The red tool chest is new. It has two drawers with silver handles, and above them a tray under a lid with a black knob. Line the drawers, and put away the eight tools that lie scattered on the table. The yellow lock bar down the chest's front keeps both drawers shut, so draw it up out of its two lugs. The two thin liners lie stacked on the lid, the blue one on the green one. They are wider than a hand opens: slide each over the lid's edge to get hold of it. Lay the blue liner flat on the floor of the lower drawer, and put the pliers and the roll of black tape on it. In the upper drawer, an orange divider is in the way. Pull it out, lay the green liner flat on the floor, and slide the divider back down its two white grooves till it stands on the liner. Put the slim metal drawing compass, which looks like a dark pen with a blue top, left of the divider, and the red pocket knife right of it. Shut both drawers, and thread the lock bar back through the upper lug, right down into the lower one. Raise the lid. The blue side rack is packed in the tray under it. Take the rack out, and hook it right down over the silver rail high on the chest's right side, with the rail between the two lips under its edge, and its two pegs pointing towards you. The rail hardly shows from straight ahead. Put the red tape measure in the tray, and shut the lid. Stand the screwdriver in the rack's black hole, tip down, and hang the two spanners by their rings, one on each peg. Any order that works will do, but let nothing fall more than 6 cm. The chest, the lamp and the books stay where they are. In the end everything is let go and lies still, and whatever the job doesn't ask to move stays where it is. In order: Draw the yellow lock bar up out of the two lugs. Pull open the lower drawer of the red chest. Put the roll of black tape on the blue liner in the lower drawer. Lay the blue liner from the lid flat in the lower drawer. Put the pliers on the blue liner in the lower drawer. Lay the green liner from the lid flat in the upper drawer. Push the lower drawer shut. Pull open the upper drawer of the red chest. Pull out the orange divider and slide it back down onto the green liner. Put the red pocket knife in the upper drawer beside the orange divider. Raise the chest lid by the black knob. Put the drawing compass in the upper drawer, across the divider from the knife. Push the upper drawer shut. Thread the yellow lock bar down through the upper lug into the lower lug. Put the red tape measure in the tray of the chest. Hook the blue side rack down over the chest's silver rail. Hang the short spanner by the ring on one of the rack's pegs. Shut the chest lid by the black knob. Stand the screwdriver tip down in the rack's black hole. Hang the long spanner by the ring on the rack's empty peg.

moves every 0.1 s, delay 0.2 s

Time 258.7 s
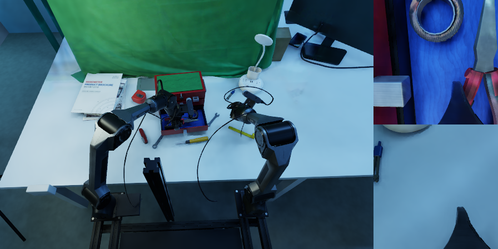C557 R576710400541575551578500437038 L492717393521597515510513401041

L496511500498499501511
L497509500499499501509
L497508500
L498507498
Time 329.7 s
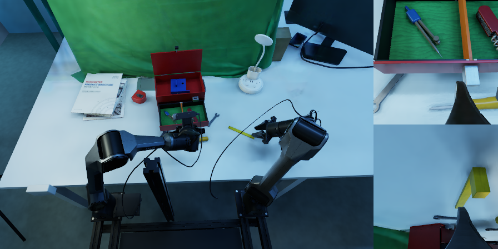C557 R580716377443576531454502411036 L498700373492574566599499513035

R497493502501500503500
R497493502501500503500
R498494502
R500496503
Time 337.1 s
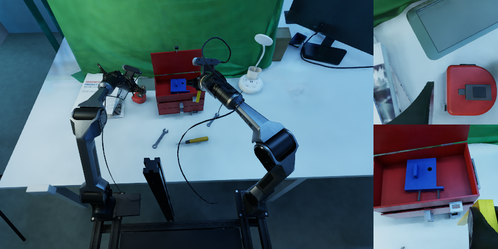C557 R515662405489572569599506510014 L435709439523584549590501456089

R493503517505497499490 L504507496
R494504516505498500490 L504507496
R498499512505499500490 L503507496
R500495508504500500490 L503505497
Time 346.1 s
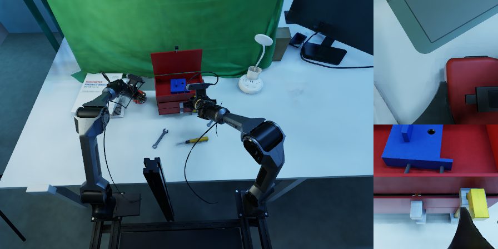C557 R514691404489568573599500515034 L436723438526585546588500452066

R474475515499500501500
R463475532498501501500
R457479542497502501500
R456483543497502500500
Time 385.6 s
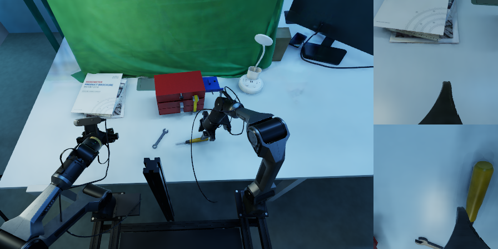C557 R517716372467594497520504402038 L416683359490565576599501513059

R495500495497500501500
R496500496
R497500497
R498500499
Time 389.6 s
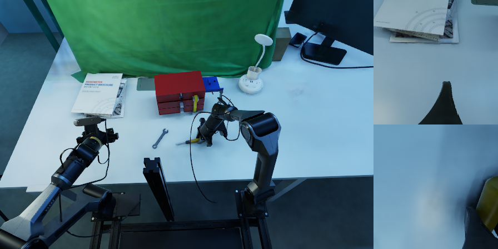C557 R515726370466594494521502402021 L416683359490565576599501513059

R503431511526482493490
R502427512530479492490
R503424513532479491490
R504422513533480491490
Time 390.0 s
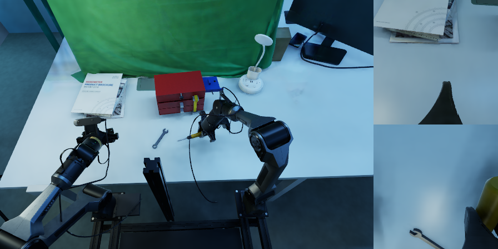C557 R516709373470595511537522410021 L416683359490565576599501513059

R505419514534481490490
R506417514535482489490
R506413515536484488490
R507410514536486488490
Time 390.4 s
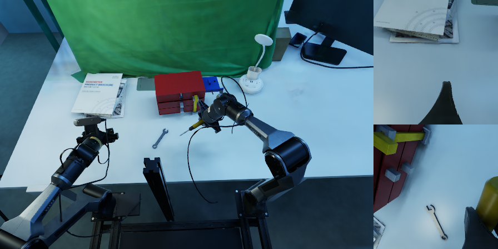C557 R518687376474589537559546433021 L416683359490565576599501513059

R510413523535489485490
R514416531535492482490
R521433548530498476490
R527448561526504473490
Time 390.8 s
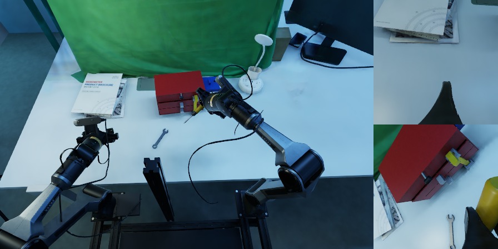C557 R519663384477573564575555463021 L416683359490565576599501513059

R530467571520508470490
R533479576517510469490
R534484577515510468490
R534484576515510466490
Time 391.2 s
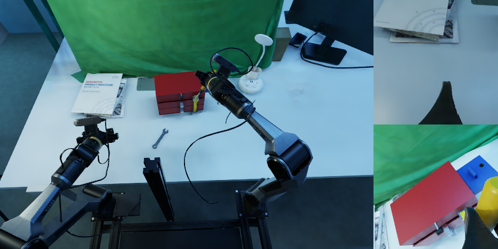C557 R525653406500559581589538473021 L416683359490565576599501513059

R533486571514509470490
R533488567512510474490
R526496548509508482490
R519503530507505488490
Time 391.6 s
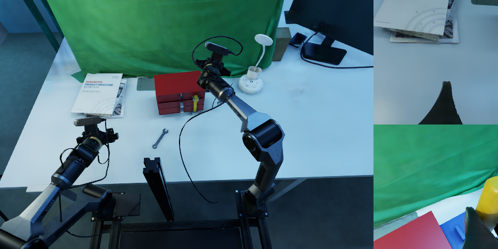C557 R533655431524545586595510469021 L416683359490565576599501513059

R512507514505503494490
R507509506505502498490
R505502503504501500490
R505495502504501500490
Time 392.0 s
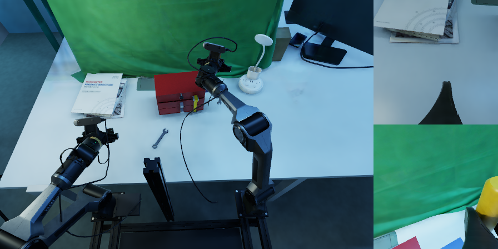C557 R536662438531539587594501466021 L416683359490565576599501513059

R505488502504501500490
R505487502504501500490
R506486502504501500490
R506487502503501499490
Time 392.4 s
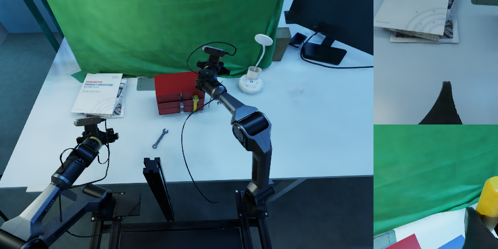C557 R536664438530539587594501466021 L416683359490565576599501513059

R505488501503501499490
R503489501
R502490500
R502492500
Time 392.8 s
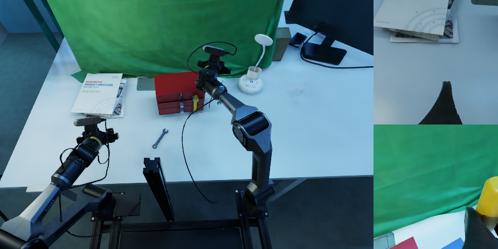C557 R537663439531538587594500466021 L416683359490565576599501513059

R502495499
R501497499
R500498500
hold
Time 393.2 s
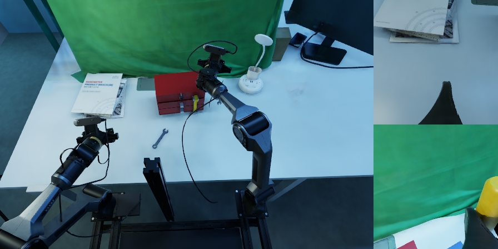C557 R537662439531536588594501466021 L416683359490565576599501513059

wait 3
R501503500
R502504501
R502506501
R502509500
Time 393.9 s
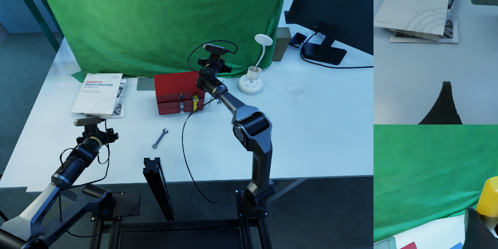C557 R537661439531536588594502466021 L416683359490565576599501513059

R501511500
R500513500
R500514500
R500515500
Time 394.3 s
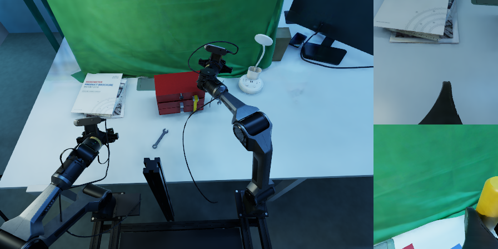C557 R538662439532535588594502465021 L416683359490565576599501513059

R500515500
R499515501
R499513501
R499512501
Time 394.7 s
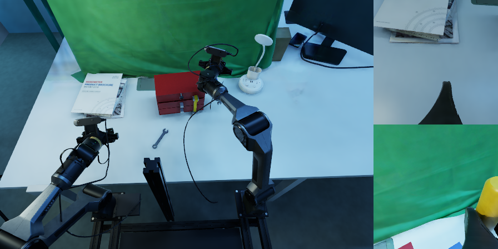C557 R538664439532535588594503465021 L416683359490565576599501513059

R499512500
R499511500
R499511500
R499511501
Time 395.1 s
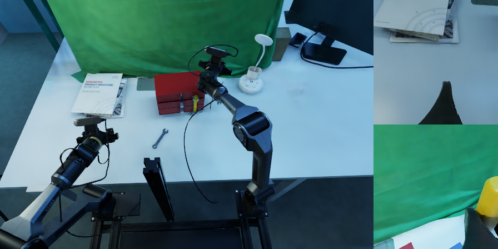C557 R538664439532535588594503465021 L416683359490565576599501513059

R499510501
R500508500
R500507500
R500507500
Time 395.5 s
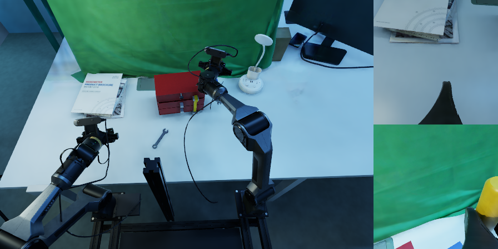C557 R538665439531535588594502466021 L416683359490565576599501513059

R500507500
R500506500
R500506500
R500505500
R500505500
R500505500
R500505500
R500504500
R500504500
R500504500
R500504500
R500503500
R499499499
R497496499
R497495498
R496495497
R495496497
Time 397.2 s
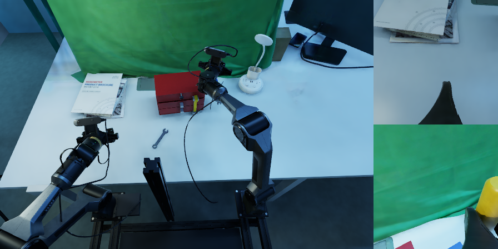C557 R538665440531535588594501466021 L416683359490565576599500513059

R495497497
R496499497
R497501497
R497503497
R497505497
R497505497
R497505497
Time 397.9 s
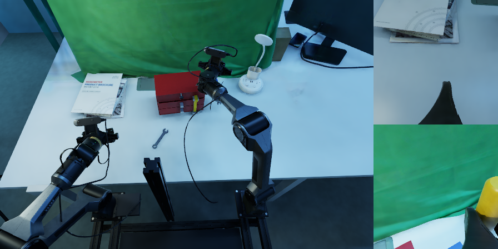C557 R538665439531534589594501466021 L416683359490565576599500513059

R496505498
R496505498
R496505498
R496504498
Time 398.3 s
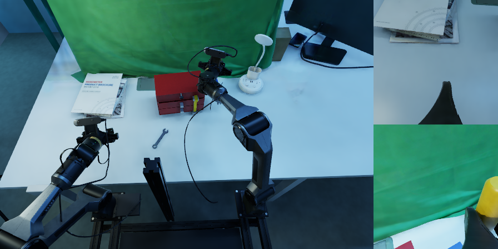C557 R538665439531534589594501466021 L416683359490565576599500513059

R496505498
R496505498
R496500497
R496495497
R496492497
R496489497
R496490497
R497486498
R499476498504500500490
R499473498505500501490
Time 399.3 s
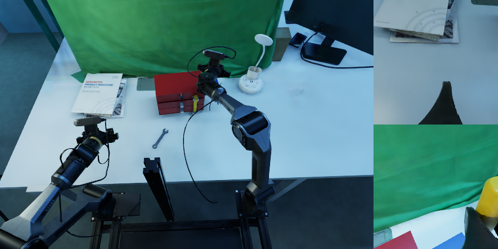C557 R537670439531539587594500466021 L416683359490565576599500513059

R499473498505500501490
R499473498505500501490
R499475498505500501490
R500478498504500501490
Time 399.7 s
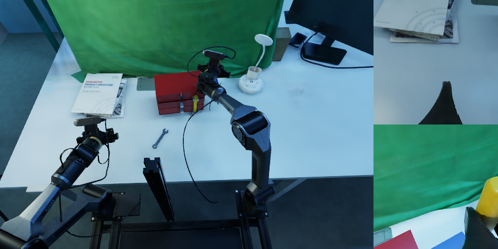C557 R537668439531539587594500467021 L416683359490565576599500513059

R500484498503500501490
R500492499
R500498500
hold
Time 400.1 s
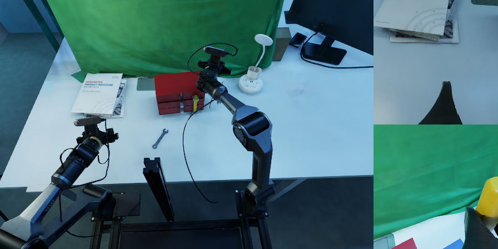C557 R537663439531537588594502466021 L416683359490565576599500513059

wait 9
R499502500
R499502500
R499504500
R499505500
R499507500
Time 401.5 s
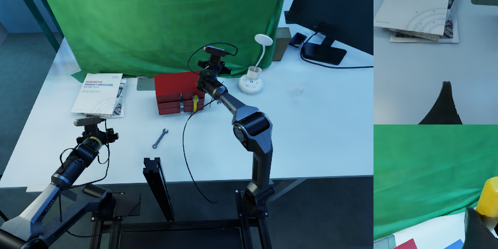C557 R537663439531537588594503466021 L416683359490565576599500513059

R499508500
R499510500
R498511501
R498511501
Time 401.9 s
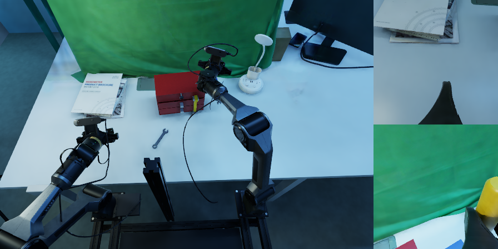C557 R537664439531536588594503465021 L416683359490565576599500513059

R499512501
R499511500
R498510501
R498509501
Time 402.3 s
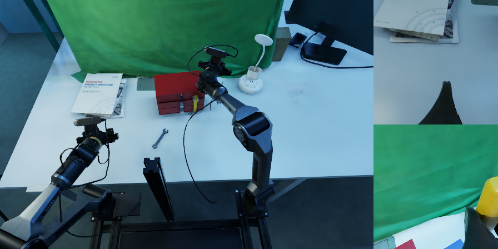C557 R538665438532536588594504465021 L416683359490565576599500513059

R498508501
R498508501
R498507501
R498505500
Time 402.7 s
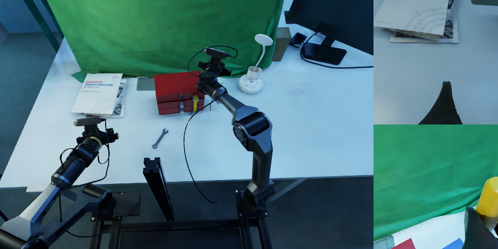C557 R538666439532536588594502465021 L416683359490565576599500513059

R499503500
hold
hold
hold
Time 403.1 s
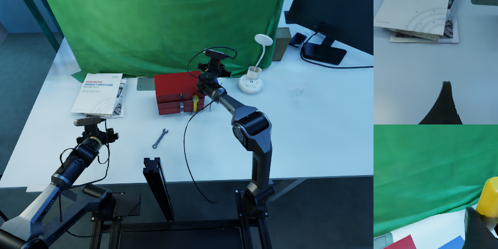C557 R537667439531537588594502466021 L416683359490565576599500513059

R500506500
R499513500
R499520501
R499523501
R499521500501501500490
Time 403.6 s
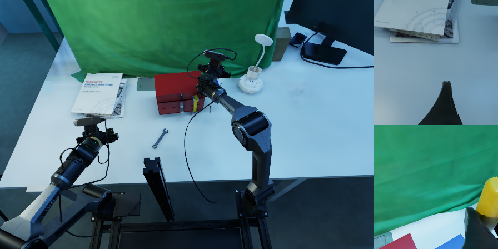C557 R537670439531537588594502466021 L416683359490565576599500513059

R500518500
R501510500
R501504500
hold
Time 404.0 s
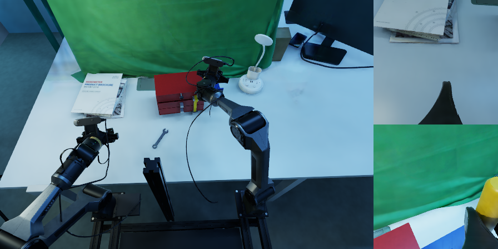C557 R536677439531536588594502466021 L416683359490565576599500513059

hold
R501500499500501500517
R501500499500501501517
R501500500500501500513
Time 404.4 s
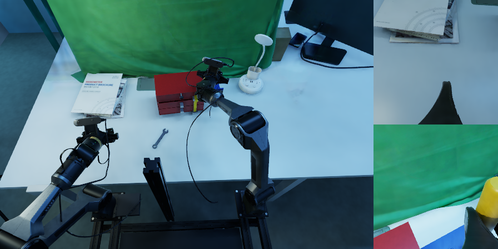C557 R536677439531536588594502466029 L416683359490565576599500513059

hold
hold
hold
hold
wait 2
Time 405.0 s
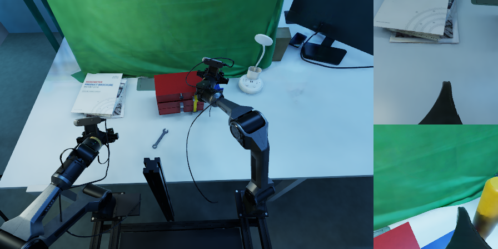C557 R537677439531536588594502466036 L416683359490565576599500513059

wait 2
R495496489
R491493479
R481491468497493495500
R474490462495486490500
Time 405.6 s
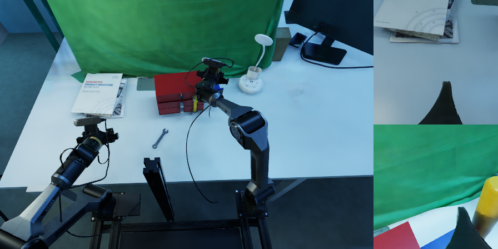C557 R535677436532536588594501466036 L416683359490565576599500513059

R468493462493478483500
R464496465492473478500
R460498467492469476492
R458498467492468475492
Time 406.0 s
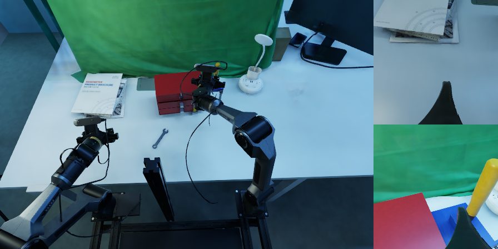C557 R527673424520538590598485484036 L416683359490565576599500513059

R457498467491467475500
R458498467491467475500
R459503466491468476500
R460507466491468477500
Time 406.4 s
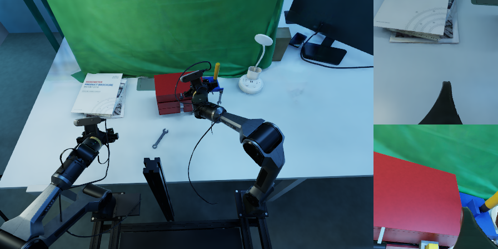C557 R512671413497544590585454526029 L416683359490565576599500513059

R462512468491469477500
R464514469491469478500
R465517471491469479500
R466517472492470480500
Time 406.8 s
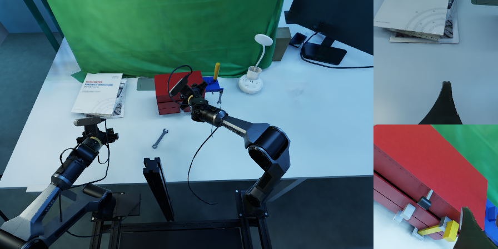C557 R502676403483557580555438556029 L416683359490565576599500513059

R466519474493470480500
R466524475493469480500
R467530476492469479500
R468534476491469478500
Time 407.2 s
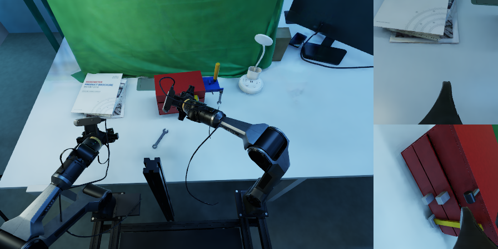C557 R492683395474570566516435574029 L416683359490565576599500513059

R469535476491470478500
R470535476491470477500
R471535476492470477500
R472535475492470477500
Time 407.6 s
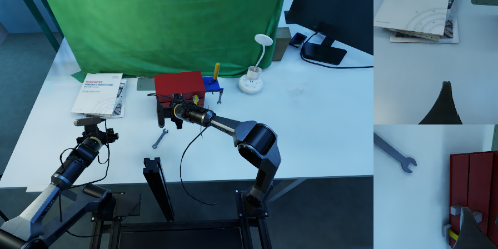C557 R482695387475583549471445578029 L416683359490565576599500513059

R473535475491470477500
R473535475491470477500
R474534476491471478500
R475533476491472479500
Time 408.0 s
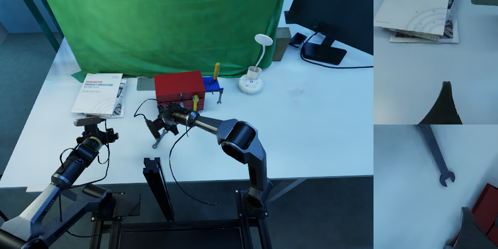C557 R474705381484592535436463568029 L416683359490565576599500513059

R481526480493478483500
R486519484494484487500
R492510491496492493500
R496504496498497498500
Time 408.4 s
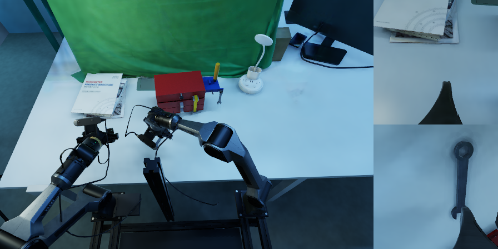C557 R466716374497597524413485547029 L416683359490565576599500513059

R498501498
R498500499
R498500499
R498500499
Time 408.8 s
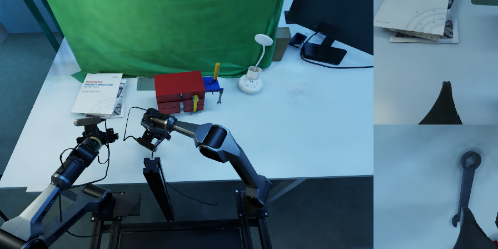C557 R466716373498597523412487546029 L416683359490565576599500513059

R498500499
hold
hold
hold
hold
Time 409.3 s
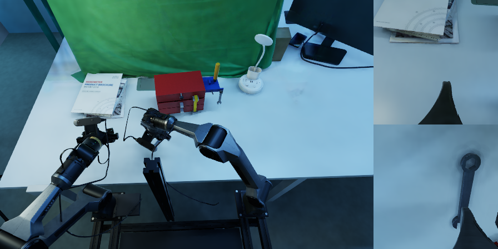C557 R466716373498597523412487546029 L416683359490565576599500513059

R500508500
R499516500
R499524500499500498500
R499530500498500496500
R500529500496500494500
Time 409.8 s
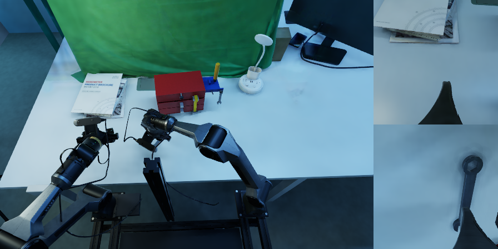C557 R465719373498597522412488546029 L416683359490565576599500513059

R499524501496500494500
R499512502497501496500
R501505501
R501504500
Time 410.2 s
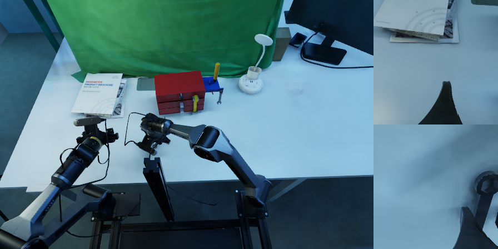C557 R465727373503598519412494546029 L416683359490565576599500513059

R501504499
R501504499
R501504499
R501503500
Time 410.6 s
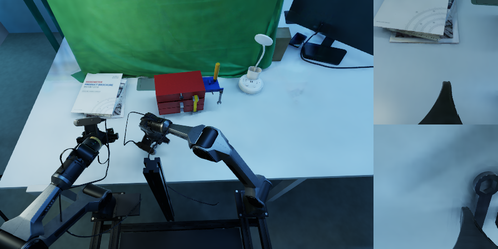C557 R465727373504598519412495547029 L416683359490565576599500513059

R501503500
R501503499500500500472
R501503500500500500472
R501503500500500500487
